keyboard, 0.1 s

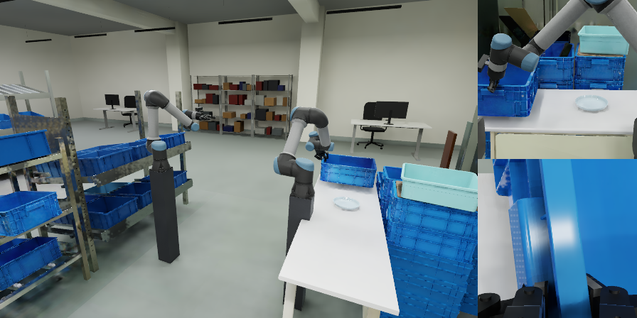R 773 689 2221, 45 88 13, 81 -34 -48, 10. L -235 314 2291, 92 11 -36, -37 1 -93, 85. Camera 863, 0 29 96, 100 0 0

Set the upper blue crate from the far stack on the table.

R> a4 f7 s8 x10
